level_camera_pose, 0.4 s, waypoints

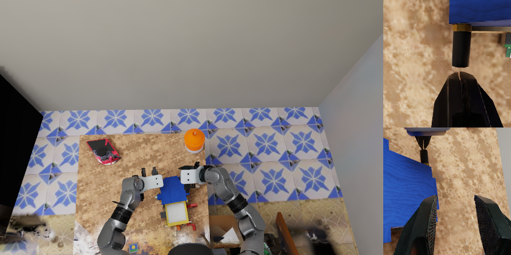R -26 983 285, -77 60 23, -2 -38 92, 30. L -154 1082 269, 23 94 26, 20 22 -96, 0. Camera 1146, 1 90 44, 100 -2 0
R494746321423560523498462592030 L461771317523594526520522404000

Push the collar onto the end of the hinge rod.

R510768321443581513509490599031 L461770317523594526520522404000
